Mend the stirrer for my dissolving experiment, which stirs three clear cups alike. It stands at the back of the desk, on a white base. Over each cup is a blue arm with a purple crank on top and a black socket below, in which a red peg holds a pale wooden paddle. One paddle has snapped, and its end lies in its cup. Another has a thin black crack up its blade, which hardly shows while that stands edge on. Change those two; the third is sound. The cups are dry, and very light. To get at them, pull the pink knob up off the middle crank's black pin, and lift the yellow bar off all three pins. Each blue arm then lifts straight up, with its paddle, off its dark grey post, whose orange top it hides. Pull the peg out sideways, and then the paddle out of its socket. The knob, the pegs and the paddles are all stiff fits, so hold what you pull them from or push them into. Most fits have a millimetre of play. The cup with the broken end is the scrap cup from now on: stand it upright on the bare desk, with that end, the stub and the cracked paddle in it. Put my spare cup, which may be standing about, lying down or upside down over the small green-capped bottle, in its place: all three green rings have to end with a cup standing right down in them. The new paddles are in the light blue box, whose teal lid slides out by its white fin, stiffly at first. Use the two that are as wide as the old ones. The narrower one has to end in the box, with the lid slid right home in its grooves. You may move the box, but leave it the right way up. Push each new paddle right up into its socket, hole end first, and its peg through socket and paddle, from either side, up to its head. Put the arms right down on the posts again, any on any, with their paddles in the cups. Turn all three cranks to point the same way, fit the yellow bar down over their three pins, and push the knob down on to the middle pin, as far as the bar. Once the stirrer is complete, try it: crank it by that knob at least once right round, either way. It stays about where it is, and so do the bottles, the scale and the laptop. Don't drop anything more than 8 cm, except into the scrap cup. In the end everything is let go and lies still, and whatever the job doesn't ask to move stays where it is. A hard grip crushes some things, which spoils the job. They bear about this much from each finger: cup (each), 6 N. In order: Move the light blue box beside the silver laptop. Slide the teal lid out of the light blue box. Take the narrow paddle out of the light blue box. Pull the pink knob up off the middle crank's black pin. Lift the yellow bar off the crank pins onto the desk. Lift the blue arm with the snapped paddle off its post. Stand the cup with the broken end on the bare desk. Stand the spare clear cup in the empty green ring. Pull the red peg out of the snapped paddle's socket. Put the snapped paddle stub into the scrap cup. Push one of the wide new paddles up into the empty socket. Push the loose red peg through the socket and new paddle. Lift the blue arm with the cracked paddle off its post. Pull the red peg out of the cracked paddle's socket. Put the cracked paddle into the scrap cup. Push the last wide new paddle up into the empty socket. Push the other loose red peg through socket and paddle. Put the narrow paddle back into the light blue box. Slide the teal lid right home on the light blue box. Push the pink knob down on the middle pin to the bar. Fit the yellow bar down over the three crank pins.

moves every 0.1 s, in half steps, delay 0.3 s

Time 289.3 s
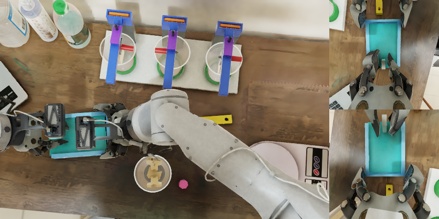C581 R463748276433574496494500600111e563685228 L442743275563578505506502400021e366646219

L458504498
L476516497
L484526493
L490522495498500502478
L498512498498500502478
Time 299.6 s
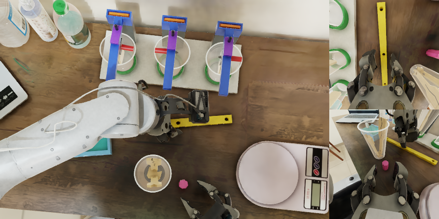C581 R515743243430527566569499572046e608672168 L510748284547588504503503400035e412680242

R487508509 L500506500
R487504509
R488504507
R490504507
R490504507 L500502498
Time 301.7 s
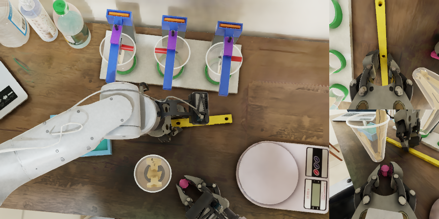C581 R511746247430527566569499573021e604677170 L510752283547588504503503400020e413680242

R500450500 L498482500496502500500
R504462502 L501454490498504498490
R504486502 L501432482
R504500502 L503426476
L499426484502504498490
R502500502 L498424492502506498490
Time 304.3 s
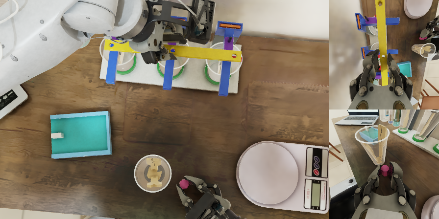C581 R511740247430527566569499573021e606675170 L507693314547588495484503401020e416647267

L504498528500502500490
L505498514
L506506504e502484504
L504512502e498486502
L498514504
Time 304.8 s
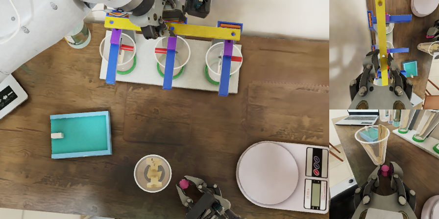C581 R511740247430527566569499573021e606675170 L507693323546588495484503401020e421642270

L500510502
L502510500
L504512500
L504512498
L504508496
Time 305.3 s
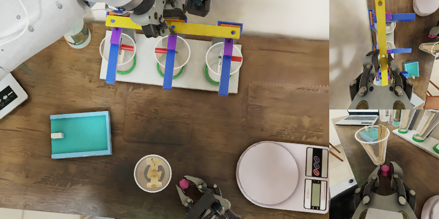C581 R511740247430527566569499573021e606675170 L507696324546588495484503401020e421641271

L504504496
L504502496e498490502
L504500496e498490502
hold
hold
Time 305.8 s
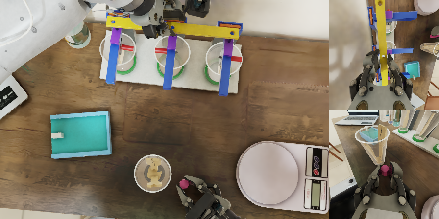C581 R511740247430527566569499573021e606675170 L507698323547588495483503401020e422641270

hold
hold
hold
hold
hold
hold
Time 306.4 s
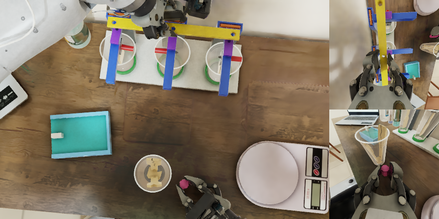C581 R511740247430527566569499573021e606675170 L507697324547588495483503401020e422640271

L500504502502500500490
L498510502
L496514502504500500490
L498510502
L500508500
L500510500
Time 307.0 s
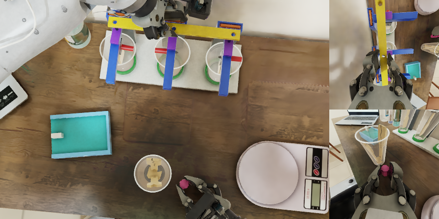C581 R511740247430527566569499573021e606675170 L507699324546588497483505402020e421640271

L500514500e500490502
L500508500e500486504
L494508504
L496510502
L498514502
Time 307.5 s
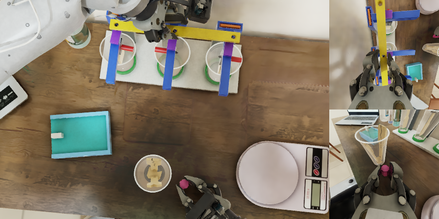C581 R511740247430527566569499573021e606675170 L508701324547588496482505402020e421641270

L498512500
L498512500
L498512502e502492502
L498514502e502490502
L496508502
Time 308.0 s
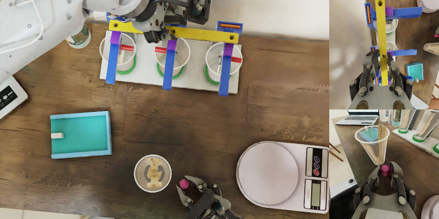C581 R511740247430527566569499573021e606675170 L507702324547588497483506402020e421640271

L498508502
L498510502
L498514502
L498512500
L498506500e502490502
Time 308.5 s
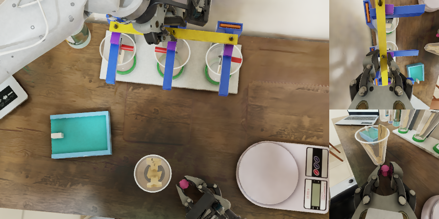C581 R511740247430527566569499573021e606675170 L507705324547588497483506402020e421639271

Le500488502
L496502502
L496502502
L496502502
hold
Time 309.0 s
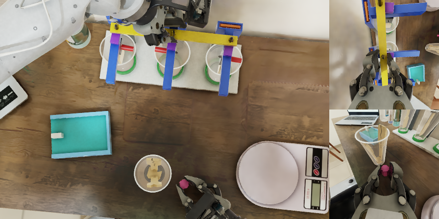C581 R511740247430527566569499573021e606675170 L508706324547588497483505402020e421639271

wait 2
R507482524500502500490 L500500500500500500517
R511464549500506500490 L500500500500500500517
R512450563502508500490 L500500500500500500512
R508464541
R504464540502506500490
R503460550500508500490 Le502484504
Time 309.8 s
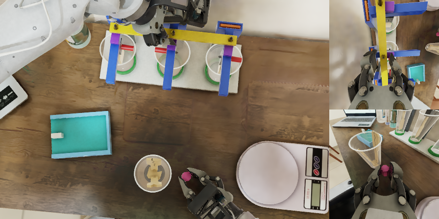C581 R512735254433528568571500570021e607674171 L507706324547588497483505402033e421638271

R502448562502508502490 L500498500e502482504
R500462542 L498496502
R497452554502508500490 L500462498
R495438578502512500490 L498428496498498498500
R491428584506512502490e475532521 L486440495497492490500
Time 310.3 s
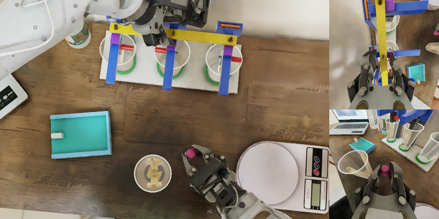C581 R514726265437528572575500566021e607675174 L507706324546589497483506402034e420636271

R490440570504510502490e473532518 L475474486493488486500
R488446561502508502490 L467496478489486487500
R492462542 L483498483492492492500
R491462544504506502490 L481500483491492489500
R491460552500508500490 L475502479489488483500
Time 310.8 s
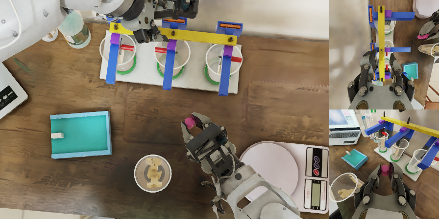C581 R513714282444529578581500558021e603680179 L502696321553585496491501400034e411634269

R488450563502508502490 L465506478487484483500
R489460543504506502490 L477504483491490489500
R491466544502506502490 L479502483493492490500
R489462553500508500490 L475502479489488483500
R488450563504508500490 L465508476487484483500
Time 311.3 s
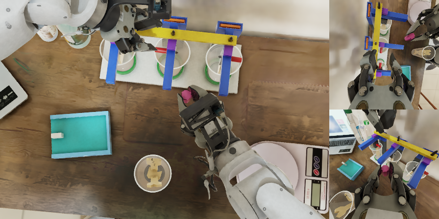C581 R511706294449527581585500553021e598685187 L495697317562578495500494400034e400636264

R490462541504504502490e470518528 L479506483491490489500
R491468544502506502490e466516528 L481504481491490489500
R489468555500508500490 L477502479489488483500
R488456565502510500490 L465508476487486483500
R489466543504506502490 L479506483491490489500
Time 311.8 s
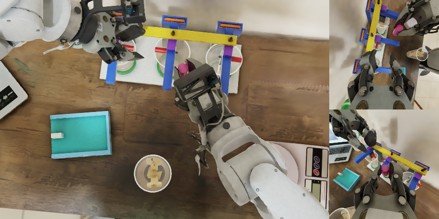C581 R509699305454528584588500548021e591688196 L490697313571570496508486401034e390638258

R487470543502504502490 L479506481491488487500
R487472557500508500490 L473502476487486481500
R484464563502508500490 L463510476485484483500
R484492539 L460510472485482481500
R491520517502502500490e476510501 L452512465481478477500
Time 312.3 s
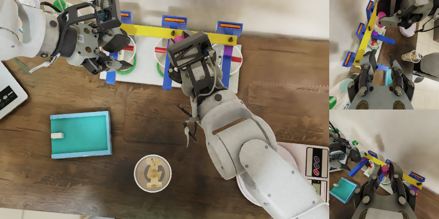C581 R508691319460528588591500541021e583690205 L482698308580560499517476405034e382639249

R496524504e484510491 L446518463479476475500
R496512500 L446520463479476475500
L446522461477476475500
L446520461477476475500
L450522463479478477500
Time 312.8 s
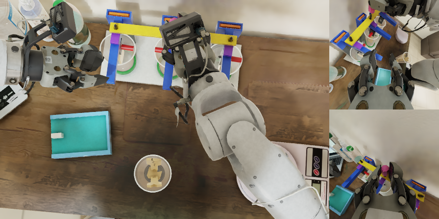C581 R506693325462527589592499539021e578691210 L470700301590543507527458413034e372639237

L456520469483480479500
L463518476485484483500
L479514487490490491500
L482510493492490494500
L483508491492490492500
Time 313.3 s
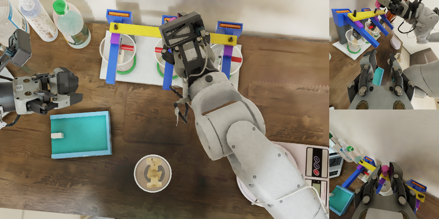C581 R506693325462527589592499539021e578691210 L458704292595526517530441425034e367637228

L483510487492492492500
L484510491492492494500
L486508495494492494500
L486506495494492494500
L488508493494494496500
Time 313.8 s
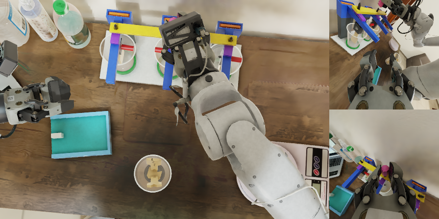C581 R506693325462527589592499540021e578691210 L455705290595522522531436430034e366637225

L488506495494494496500
L488506495496492494500
L490506497496494496500
L494506498
L496502502
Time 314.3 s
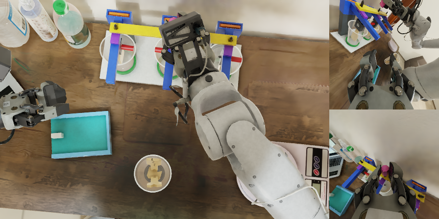C581 R506693325462527589592499540021e578691210 L452706289595518525531433433034e366637224

L498500502
hold
hold
hold
hold
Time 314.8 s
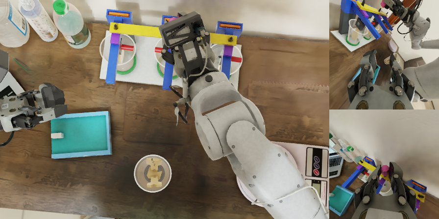C581 R506693325462527589592499540021e578691210 L452707288595519525531432434034e366637224

hold
hold
R500506498
R498514498
R498522498
R498524498
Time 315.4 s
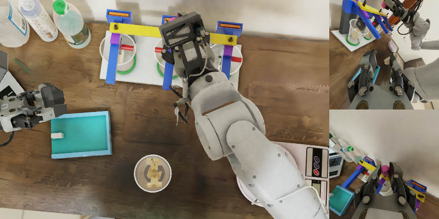C581 R506692325462527589592499539021e578691210 L452707288595518526531431434034e366637224

R498516496
R498516496
R498524494
R500528494
R500522496
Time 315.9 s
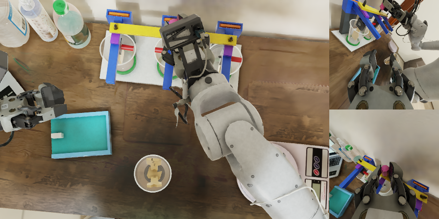C581 R506695325462526589592499539021e578692209 L452707288595518526531431434034e366637224

R502520496
R502524494
R502526494
R502524496
R502520496
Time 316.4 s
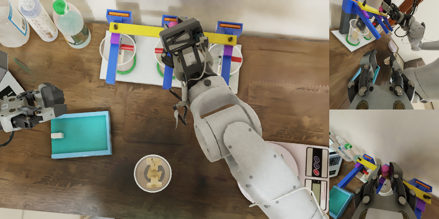C581 R505698324462525589592500540021e577692208 L452707288595518526531431434034e366637224

R502520496
R502520496
R502520494
R502520494
R502520496
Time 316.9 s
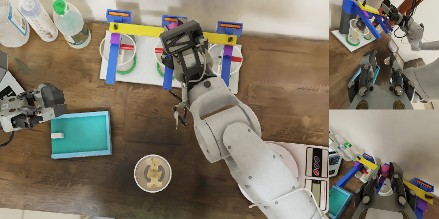C581 R505699324462524589592499540021e577692207 L452707288595518526531431434034e366637224

R502520496
R502520496
R502520496
R500510498498500500490
R500502502500500500490
R490504501
R482504501
R478506495
R479506491
R479506485
R477506481
R481506477
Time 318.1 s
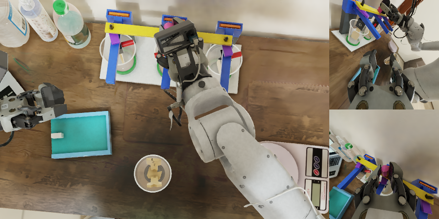C581 R503699324462524590592499539021e575693208 L452707288595518526531431434034e366637224

R486506473
R492506473
R498506474
R504506474
R509506477
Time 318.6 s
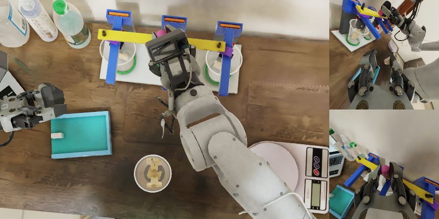C581 R499699320462524589592499539021e575694206 L452707288595518526531431434034e366637224

R513506479
R517506483
R521506487
R523504489
R526504496
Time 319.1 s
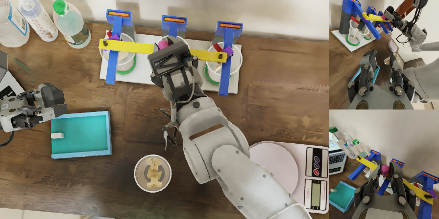C581 R501699315462524589592499540021e578694202 L452707288595518526531431434034e366637224

R526504500
R528504506e507500488
R527504510e504500492
R525506516
R521506517
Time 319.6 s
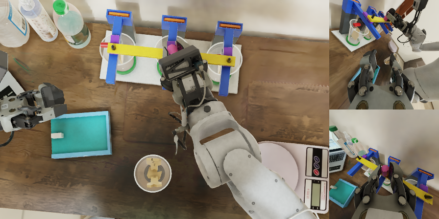C581 R506699314461524589591499541021e581693200 L452707288595518526531431434034e366637224

R517506521
R511506521
R505506522
R501506522
R495506520
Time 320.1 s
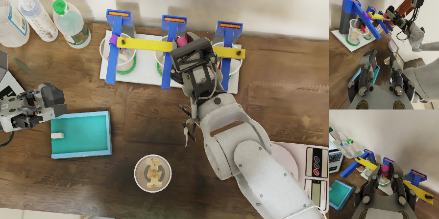C581 R510699318462524589592499540021e581693201 L452707288595518526531431434034e366637224

R493506520
R487506517
R483506513
R481506509
R480506507
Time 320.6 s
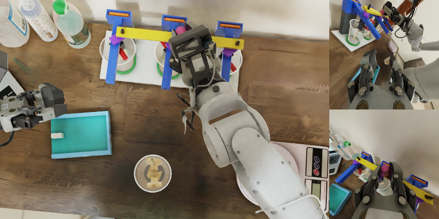C581 R508699323461524589592499540021e579693204 L452707288595518526531431434034e366637224

R480506501
R482506499
R484506497
R490506497
R492506496
